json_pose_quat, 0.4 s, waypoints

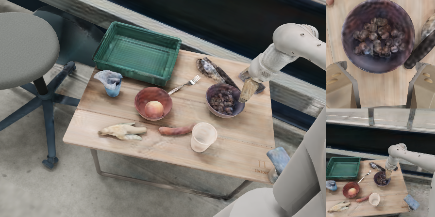R 596 -106 138, 2 23 -97, 100 -7 0, 122. Camera -64 182 859, 57 -1 -82, 16 -98 12
{"arm": {"position": [0.596, -0.106, 0.138], "rotation": [0.077, -0.726, -0.678, -0.084], "gripper": 0.122}}

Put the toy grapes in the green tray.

{"arm": {"position": [0.594, -0.097, 0.129], "rotation": [0.046, -0.590, -0.799, -0.102], "gripper": 0.111}}
